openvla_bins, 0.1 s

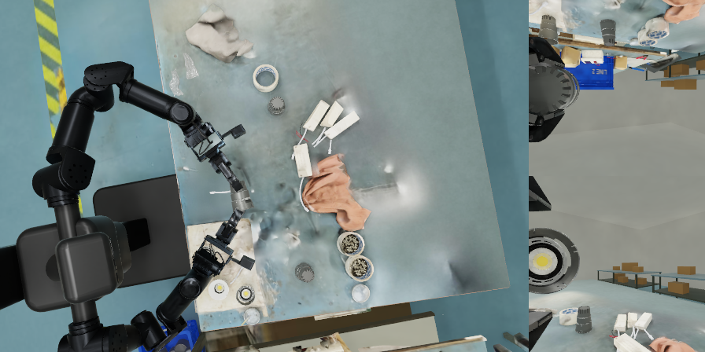R -68 97 1185, 52 -85 3, 0 4 100, 104. L -83 36 1188, 59 80 -4, 0 -4 -100, 49. Camera 1464, 0 -4 -100

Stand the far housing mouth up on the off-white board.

128 128 127 129 128 127 151 128 129 127 128 128 128 88
